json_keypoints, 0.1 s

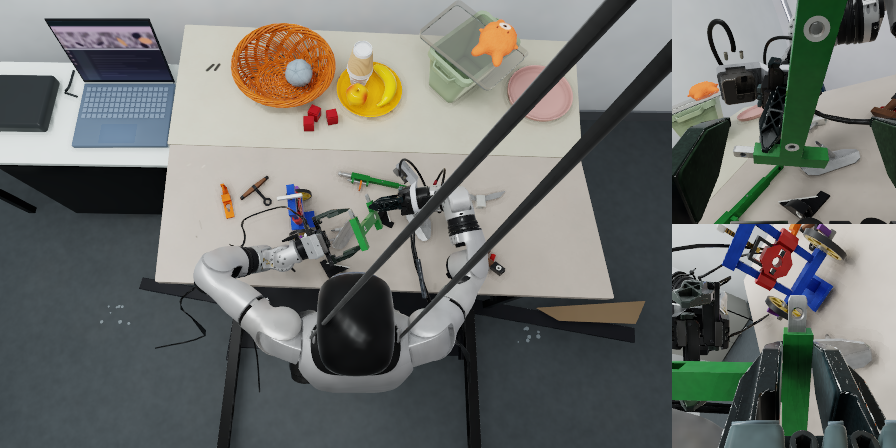R 312 -54 120, -4 93 -36, 54 -28 -79, 16. L 243 -1 158, 35 -91 20, -85 -40 -34, 80. Camera -37 39 1046, 31 0 -95, 1 -100 1
{"right": {"points": [317.5, -165.4, 163.3, 302.4, -48.4, 134.5, 322.1, -58.6, 105.8]}, "left": {"points": [200.5, 108.6, 134.1, 199.8, -21.3, 141.0, 285.3, 18.9, 175.1]}}

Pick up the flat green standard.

{"right": {"points": [317.5, -165.2, 163.4, 306.8, -50.7, 127.9, 317.6, -56.3, 112.1]}, "left": {"points": [207.1, 103.4, 120.2, 200.2, -26.0, 134.9, 282.5, 14.7, 178.8]}}
